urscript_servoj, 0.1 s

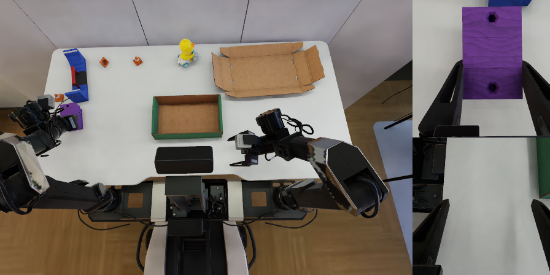R joints 26 88 -24 0 45 -55, 148 -128 60, -2 77 -64, 100 2 0, 84. L joints 31 90 -29 -12 -13 15, 282 463 55, 65 15 -75, 20 -98 -2, 54. Camera -48 -36 820, 31 0 -95, -1 -100 0
servoj([0.4574, 1.5327, -0.4157, -0.0076, 0.7938, -0.9535]) # right
rq_move(32) # right
servoj([0.5469, 1.5724, -0.5044, -0.2062, -0.2186, 0.2679]) # left
rq_move(112) # left

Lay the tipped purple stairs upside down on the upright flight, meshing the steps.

rq_move(33) # right
servoj([0.5539, 1.5770, -0.4990, -0.2052, -0.2253, 0.2835]) # left
rq_move(71) # left
